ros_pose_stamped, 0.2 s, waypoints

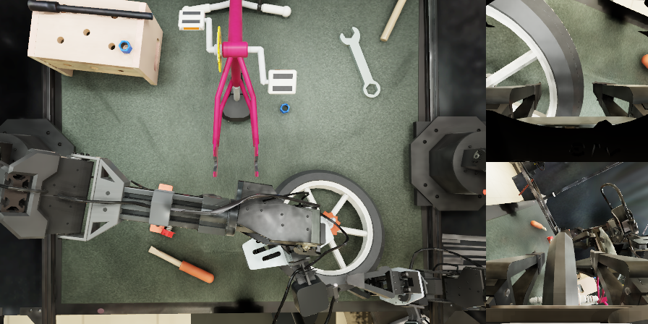R -224 -193 106, 7 100 6, 40 -8 91, 57. L -161 -68 87, -39 5 -92, -29 94 17, 57. Camera -4 5 704, 1 -1 -100, -1 -100 1
right_pose: {position: {x: -0.2244, y: -0.1926, z: 0.1057}, orientation: {x: -0.166, y: -0.666, z: -0.716, w: 0.128}}
right_gripper: {position: 0.0573}
left_pose: {position: {x: -0.1610, y: -0.0681, z: 0.0868}, orientation: {x: 0.159, y: -0.967, z: -0.055, w: 0.190}}
left_gripper: {position: 0.0571}

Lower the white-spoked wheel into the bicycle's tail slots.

right_pose: {position: {x: -0.2237, y: -0.1923, z: 0.1008}, orientation: {x: -0.161, y: -0.670, z: -0.714, w: 0.123}}
left_pose: {position: {x: -0.1620, y: -0.0644, z: 0.0756}, orientation: {x: 0.158, y: -0.967, z: -0.065, w: 0.187}}
left_gripper: {position: 0.0580}
